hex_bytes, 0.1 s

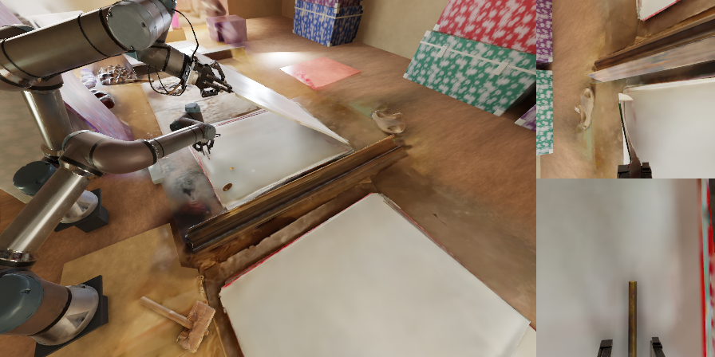R -391 829 928, 0 100 0, -87 0 -50, 30. L -151 330 730, 73 58 37, -52 82 -26, 10. Camera 845, 1 76 65, 100 -1 0

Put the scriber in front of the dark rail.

800800808800800800A96800800800800800800FFE
